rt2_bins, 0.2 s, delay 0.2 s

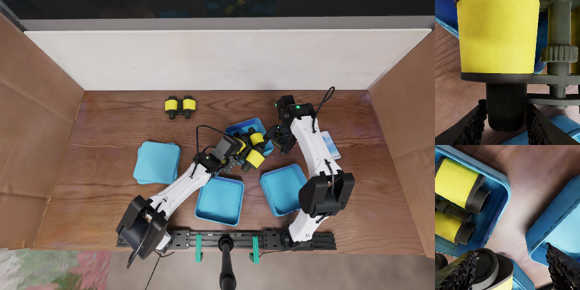R 363 -202 151, -5 6 -100, -65 -76 -1, 63. L 323 -11 115, 38 -31 -87, -62 -78 1, 34. Camera 65 28 898, 38 1 -93, 0 -100 -1

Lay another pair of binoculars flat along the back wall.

0 130 132 124 129 123 147 79 149 136 127 128 128 143 255
